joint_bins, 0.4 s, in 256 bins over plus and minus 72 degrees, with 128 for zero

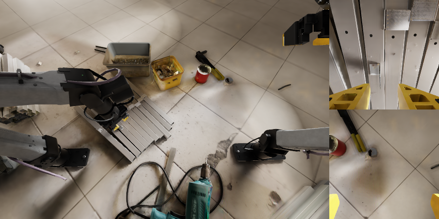R joints -12 76 99 -84 -6 -11, 272 -438 311, 49 1 -87, 2 -100 -1, 94. L joints -62 87 57 -57 1 -108, 122 169 68, 2 -5 -100, 72 -69 5, 27. Camera -82 -4 559, 47 -2 -88, -3 -100 1

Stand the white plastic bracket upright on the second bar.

128 128 128 128 128 128 255 128 133 128 128 128 128 70
